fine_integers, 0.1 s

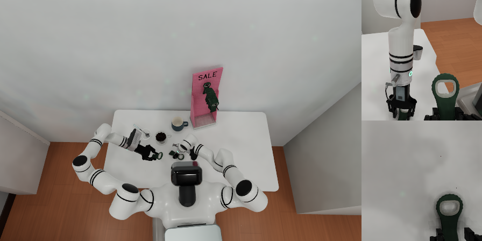R 347 54 34, 14 23 -96, -89 46 -2, 39. L 272 173 235, -19 -73 -66, -97 26 0, 29. Camera -107 21 1411, 46 0 -89, -3 -100 -1
34652,5449,3358,-15014,24758,1844,3944,27186,17318,23497,14563,-18946,6628,2916

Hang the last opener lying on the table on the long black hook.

34853,5565,1794,-15010,24705,1871,3962,27193,17313,23503,14569,-18927,6624,0
